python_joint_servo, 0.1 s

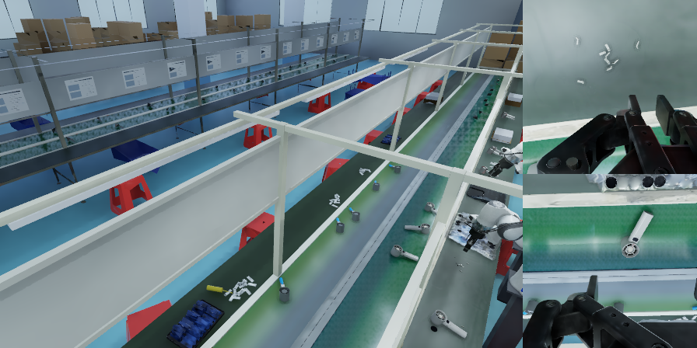R joints -4 -62 -7 -161 -2 125 -8, 345 -273 393, 45 1 -89, 2 100 2, 88. L joints 2 -33 15 -172 9 147 15, 323 295 164, 13 0 -99, 15 99 2, 23. Camera 415 2119 1449, 54 -68 -49, -78 -62 0
right.servo_j([-0.077, -1.086, -0.116, -2.804, -0.037, 2.190, -0.135])
right.gripper.move(0.088)
left.servo_j([0.041, -0.577, 0.257, -3.004, 0.163, 2.561, 0.267])
left.gripper.move(0.023)

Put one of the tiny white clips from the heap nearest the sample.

left.servo_j([0.017, -0.353, 0.297, -2.975, 0.162, 2.688, 0.330])
left.gripper.move(0.022)
